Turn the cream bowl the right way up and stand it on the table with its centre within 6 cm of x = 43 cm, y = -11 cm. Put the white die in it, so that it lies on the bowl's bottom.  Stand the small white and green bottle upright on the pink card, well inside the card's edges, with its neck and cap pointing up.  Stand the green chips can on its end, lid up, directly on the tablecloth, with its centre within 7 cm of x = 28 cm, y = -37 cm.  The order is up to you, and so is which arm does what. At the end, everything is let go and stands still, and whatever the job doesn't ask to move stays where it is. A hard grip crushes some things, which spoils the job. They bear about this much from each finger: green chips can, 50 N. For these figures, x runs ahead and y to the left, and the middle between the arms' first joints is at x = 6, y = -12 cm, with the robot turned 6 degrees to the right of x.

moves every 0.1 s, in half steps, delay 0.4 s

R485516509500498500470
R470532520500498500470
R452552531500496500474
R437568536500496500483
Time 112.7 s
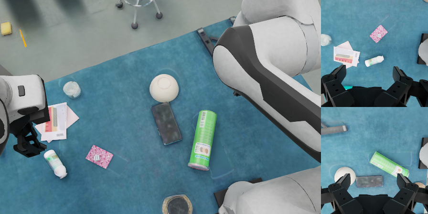C569 R547654325500600497528497404085e580566214 L427651288501600500529500404085e461567175

R431576538497498501494
R430580537497498501500
R429580539
R428576541
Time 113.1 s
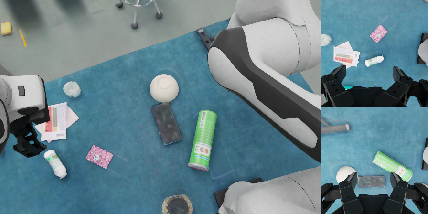C569 R544656327501600499530499405058e579565217 L427651288501600500529500404085e461567175

R426574544497500501500
R426574546
R425574548497498501500
R423576547
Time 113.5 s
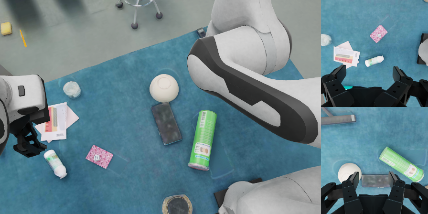C569 R535667333501600500533500406055e575561229 L427651288501600500529500404085e461567175

R423576547497500501500
R423576547497500501500
R428574545
R436568542497500501500
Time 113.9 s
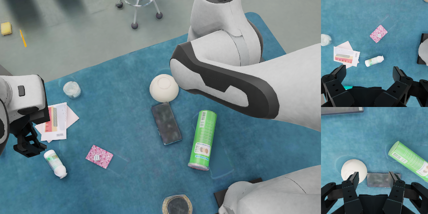C569 R526676338501600501535500406055e569559242 L427651288501600500529500404085e461567175

R445560537
R455550533500500500500
R462540527
R468534523
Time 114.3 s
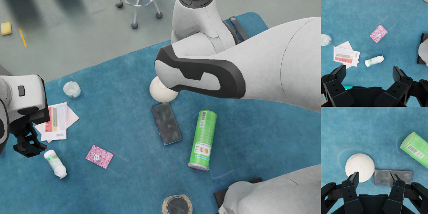C569 R516686344500600500536500407055e563560255 L427651288501600500529500404085e461567175

R472528519
R476524516
R478524515501500498500
R478524515
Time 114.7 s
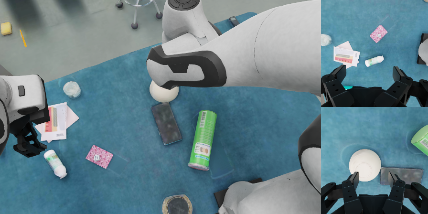C569 R511692348499600499537500407055e559562265 L427651288501600500529500404085e461567175

R478524515
R482522512
R485518509
R488514508
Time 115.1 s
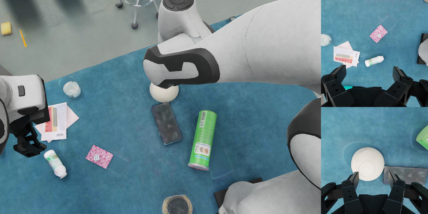C569 R508694349499600499538500407055e558563268 L427651288501600500529500404085e461567175

R491512507
R491510505
R491510505
R492510503
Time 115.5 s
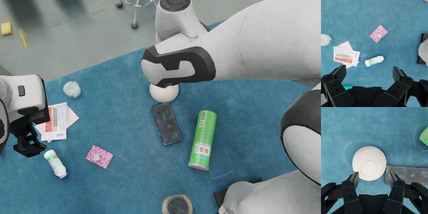C569 R507696350499600499538499407055e557563270 L427651288501600500529500404085e461567175

R492510503
R492510503
R492510503
R492510503
R492510503
R494508504
R498504504
hold
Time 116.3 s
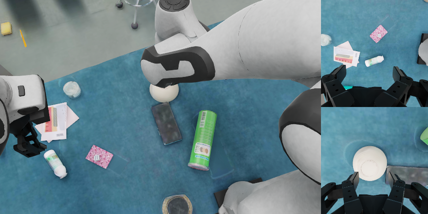C569 R507696351499600499538500407055e557564271 L427651288501600500529500404085e461567175

hold
hold
hold
R498518504
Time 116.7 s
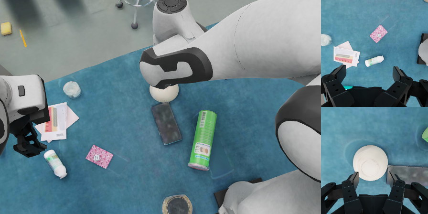C569 R506697351500600499537500407055e556564272 L427651288501600500529500404085e461567175

R497536507
R493554510
R492562509
R492558509
R493548510
R496530509
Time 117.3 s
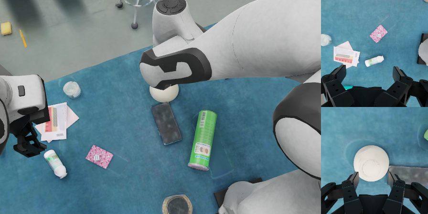C569 R505699351500600500537500407055e555565273 L427651288501600500529500404085e461567175

R497522507
R499518508
R499518506
R502518505
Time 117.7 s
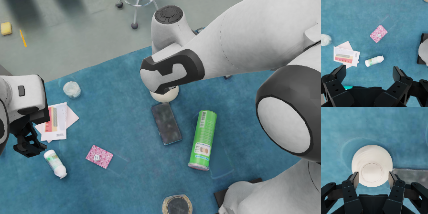C569 R504707352500600499537500407055e553568279 L427651288501600500529500404085e461567175

R502518505
R503520503
R503516503
R501510503
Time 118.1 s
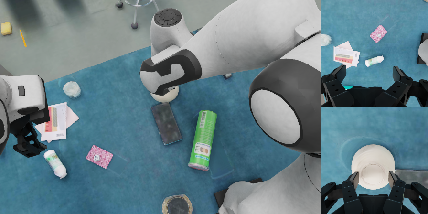C569 R504710352500600499537500407055e552569282 L427651288501600500529500404085e461567175

R501506503
R501504503
R504504502
R504504502
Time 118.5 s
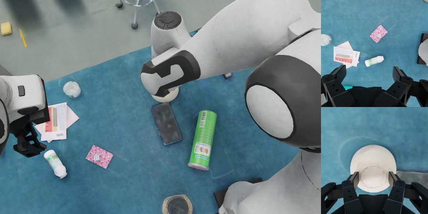C569 R504713353499600499537500407055e551570284 L427651288501600500529500404085e461567175

R504504502
R504504502
R504504502
R504504502
R504504502
R502504501
R502504501
R502504501
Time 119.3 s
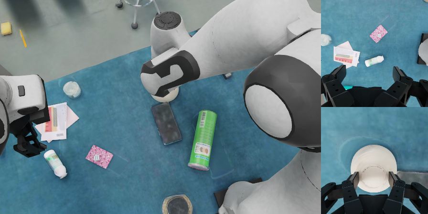C569 R504713353500600500537500407055e551570284 L427651288501600500529500404085e461567175

R502504501
R502502501
R501500498
R501500498500500500460
R501500498500500500460
R502498496500498500460
R504502491498498499460
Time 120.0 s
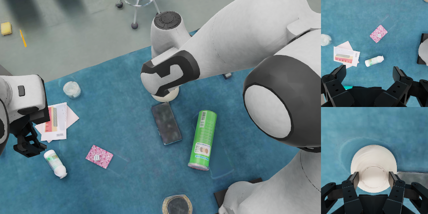C569 R504713353500600500537500407055e551570284 L427651288501600500529500404085e461567175

R504502491498498499460
R504502491498498499460
R504502491
R504502491
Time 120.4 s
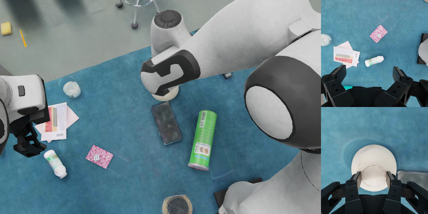C569 R504712354499600501537501407046e551570283 L427651288501600500529500404085e461567175

R504502491
R504502491
R504478491 L507506509502500490460
R502454490 L513512516504502480460
R500424485494498508490 L521520527506502470460
R494396478492498518490 L525526537510504463466
R492388479492500523490 L524528536509504465476
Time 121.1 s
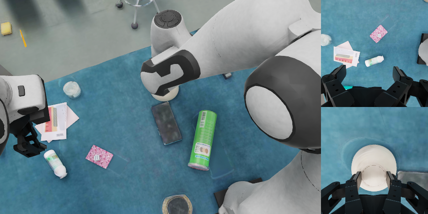C569 R504712354499600501537501407046e551570283 L427651288501600501529500404083e460567175

R493388471488500532490 L527532542508504460486
R492396464484498541490 L531534548511506455495
R490408457483498549490 L535536554511506448500
R489416456482498551490 L534538558511506448500
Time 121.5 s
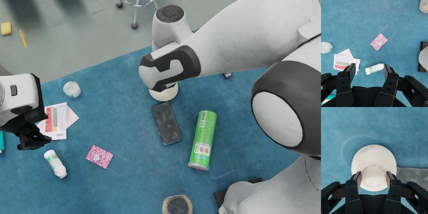C569 R503707352496600497537499407046e553568280 L430653291514599504529500404048e458566177

R486424457484496552490 L533538560511504448500
R481428457484496552490 L530540561511504448500
R479432458483496554490 L530540561513504449500
R479436458485498555490 L528540560513506449500
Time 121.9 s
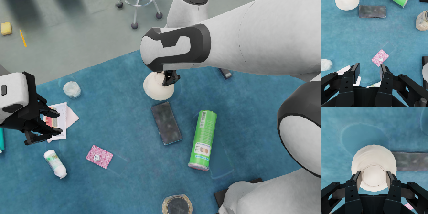C569 R501695348476597489536498407046e557564272 L435657296537593509527499404038e451563182

R480440461484498556490 L529540558511506448500
R479442463484498556490 L531538555510508447500
R478446464486500557490 L530538557511508448500
R477450468485500559490 L527538558511508448500
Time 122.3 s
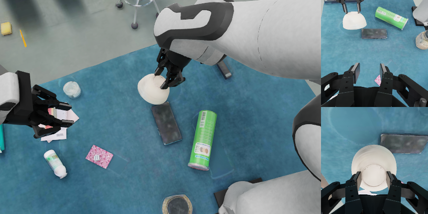C569 R499689342454586479536497407046e560562268 L440661303560578515526499403038e444560194

R475454467485500559490 L527540559511508448500
R475458472485500559490 L525542559511508448500
R474462474485500559490 L525546559513508449500
R475464478485502559490 L523548558512508451500
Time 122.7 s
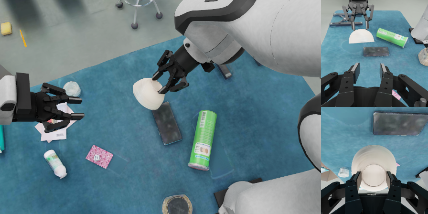C569 R498685336434570471537496407046e562562268 L445666309579558519524499403038e440559212

R478466490491502546490 L511540544509506465500
R481468494493502543490 L507536540508504466500
R480464496495502541490 L506526535509502469500
R479460498495504541490 L507518534510502467500
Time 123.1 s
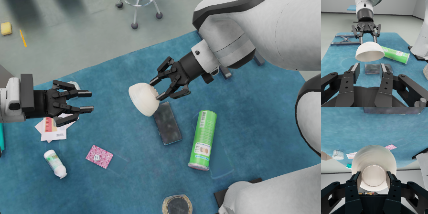C569 R495682329420548464538495408046e563563273 L451669316592534520521499402038e439562234

R483462504498504536490 L503516528508502475500
R485464504498504536490 L503516523508502477500
R485462504498504536490 L501514522507502479500
R483462504495506537490 L502510520507502479500
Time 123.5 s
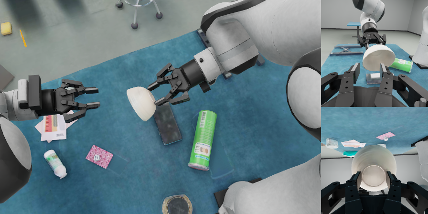C569 R494682325413531461539495408046e564566279 L454674321597518519520499402038e438570251

R484464506496506535490 L501510518506500481500
R486466507497506533490 L500508515504500486500
R485466509498506534490 L498506510504500491500
R487466514501506529490 L497502507503500493500
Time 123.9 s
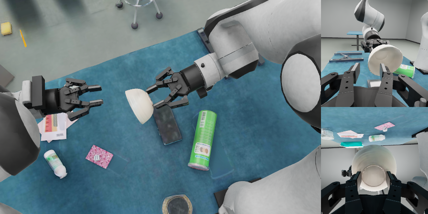C569 R493681322410519460539495408046e564568284 L455676324598508518518500402038e437575258

R489466519503506523490 L495498507503500493500
R490466524505506519490 L495498507503498493500
R491464527506504516490 L496500505503498493500
R491464527506504516490 L496500505502498494500
